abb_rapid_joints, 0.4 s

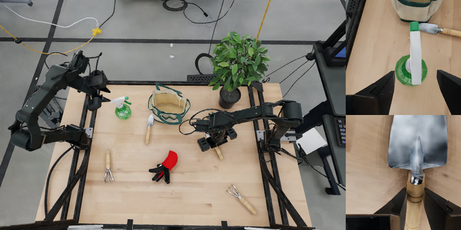R joints -7 100 54 -50 -10 59, 0 -209 17, -19 -8 -98, 40 -92 0, 16. L joints 71 64 60 -69 30 55, 176 309 200, 8 -56 -82, -99 -17 2, 44. Camera -291 4 1015, 42 1 -91, 1 -100 0
T_ROB_R: MoveAbsJ [-7.0,99.5,53.5,-50.2,-10.0,58.7], vmax, fine, tool0;
T_ROB_R: g_MoveTo 16.0;
T_ROB_L: MoveAbsJ [70.6,63.9,60.5,-68.8,29.7,55.1], vmax, fine, tool0;
T_ROB_L: g_MoveTo 43.7;

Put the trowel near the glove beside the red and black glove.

T_ROB_R: MoveAbsJ [-6.9,96.8,56.8,-56.3,-9.9,59.1], vmax, fine, tool0;
T_ROB_R: g_MoveTo 0.0;
T_ROB_L: g_MoveTo 44.1;
